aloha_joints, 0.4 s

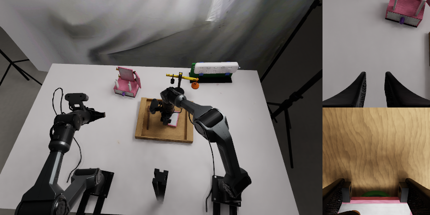R joints 38 130 -98 -1 59 -42, 357 -16 23, 1 2 -100, 98 -17 0, 72. L joints 12 58 -42 0 42 -1, 255 325 226, 62 6 -78, 9 -100 0, 22. Camera -119 -6 930, 51 2 -86, 5 -100 0
[0.205, 1.004, -0.726, 0.000, 0.727, -0.009, 0.22, 0.657, 2.276, -1.713, -0.016, 1.033, -0.725, 0.72]

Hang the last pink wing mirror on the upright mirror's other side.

[0.205, 1.004, -0.726, 0.000, 0.727, -0.009, 0.23, 0.644, 2.157, -1.700, 0.017, 1.069, -0.700, 0.31]
